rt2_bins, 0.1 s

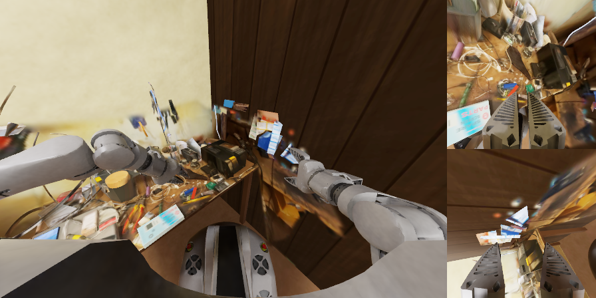R 187 -253 257, 94 0 -35, -35 1 -94, 119. L 210 210 155, 55 -24 -80, 42 -75 51, 26. Base. Camera -236 25 573, 87 0 -50, 0 -100 0

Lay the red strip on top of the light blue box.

0 128 128 128 128 128 128 3 130 129 127 133 129 122 197 128 128 128
